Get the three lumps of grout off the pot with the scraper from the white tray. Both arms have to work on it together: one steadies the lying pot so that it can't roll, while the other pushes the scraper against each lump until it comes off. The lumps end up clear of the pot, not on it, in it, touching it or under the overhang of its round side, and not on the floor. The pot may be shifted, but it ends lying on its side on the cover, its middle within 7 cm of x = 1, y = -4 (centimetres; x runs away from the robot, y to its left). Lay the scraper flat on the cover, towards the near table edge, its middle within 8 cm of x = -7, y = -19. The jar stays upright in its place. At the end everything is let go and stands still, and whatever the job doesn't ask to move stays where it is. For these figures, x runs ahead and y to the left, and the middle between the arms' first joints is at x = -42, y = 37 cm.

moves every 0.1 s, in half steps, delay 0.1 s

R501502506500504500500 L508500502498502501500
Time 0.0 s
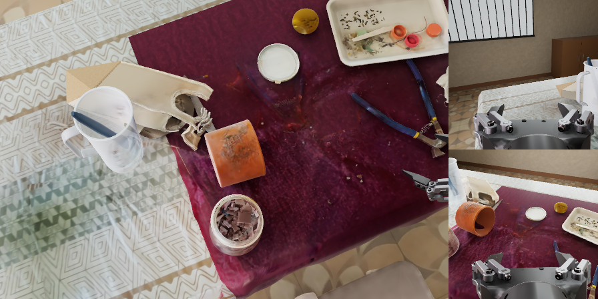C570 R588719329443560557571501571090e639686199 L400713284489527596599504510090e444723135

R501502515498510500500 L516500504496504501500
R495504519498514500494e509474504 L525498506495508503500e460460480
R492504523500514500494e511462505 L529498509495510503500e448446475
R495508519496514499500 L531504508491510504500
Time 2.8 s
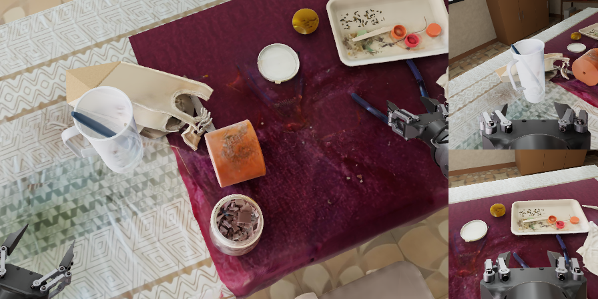C570 R588726358491566575599503510064e650664232 L438713293520557580594513467079e394675148

R498506516498510501500 L521498507495506503500
R498506518498510501495 L519498507495506505494e478472530
R499506520498512500495 L525498508495508505494e477470536
R497506522498514500500 L527500507493510504495
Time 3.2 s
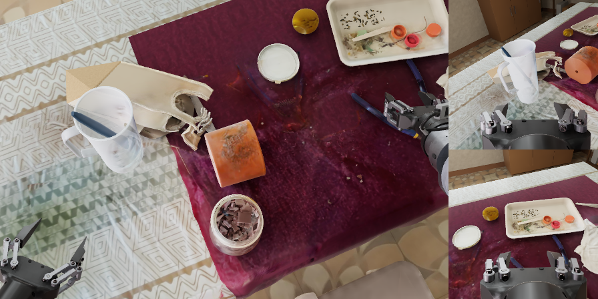C570 R588727362497567574600503501060e650665240 L443713295523560576591514462075e390670155

R499506522500514500500 L525500506493510502500
R497508522500512500500 L526496511493508502500
R498508516498510501500 L521498507495506503500
R498506518498510501495 L520496509495508505500
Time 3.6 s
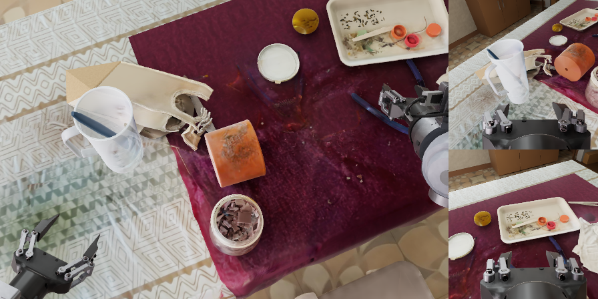C570 R587729366504568573600503492059e649665249 L448713296526564572589514456073e386665163

R501506521498514500495 L523498508493508504500
R499508522498514500500 L527500509493508504500
R499508522498514500500 L525500508493508504500
R499508522498514501500 L525498508493510504500
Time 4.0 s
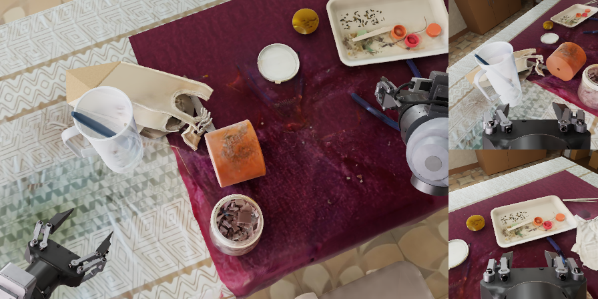C570 R587730370512569572598502482055e647665257 L454712297529568567585514450073e383659171

R498506518500510502500 L519498507493506502500
R502506517500510500495 L518500509495506505494e499448539
R502510519498514500495 L522502510495508505494e502438544
R499512522498514501500 L524502510493510504500
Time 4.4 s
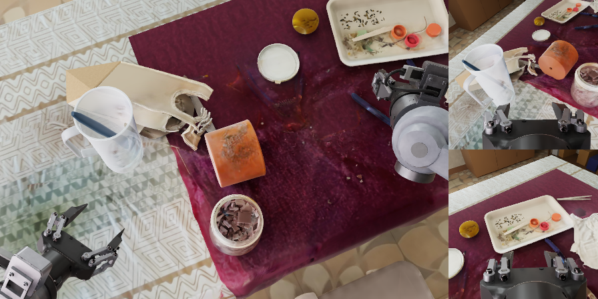C570 R587731374517569570596503473051e645665265 L459712299531572562582513444069e382650180

R499512522498514501500 L524502512493510504500
R502510519496514499500 L523502514495508503500
R500508516498510500500 L520502509495506503500e516438537
R500508518500510500495 L520504509495508503500e522426538
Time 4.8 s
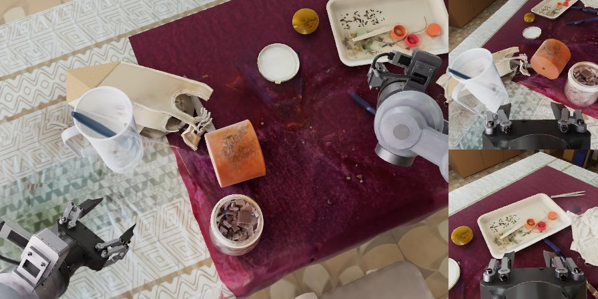C570 R587733378523570567594503465050e641666274 L464713301533575557578512439068e384639189

R502512519498514500495 L518504513495508505500
R500514518496514501500 L519506513495508505500
R501512521498514501500 L523504514495510503500
R503510521498514500500 L525506514493510502500e538432548
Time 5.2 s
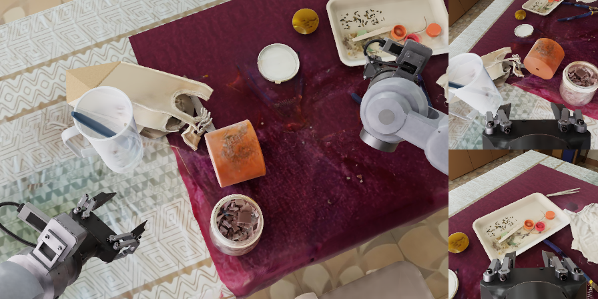C570 R587735382529571564589503455046e638666281 L468714303535578552573512433068e388627198

R500508516498512500500 L521504513495508503500e541426541
R500508516498512501500 L511506513497506505495
R502510519498512501500 L517510514497508503495
R501510523500514500500e475488533 L522510518495510503500e536458546
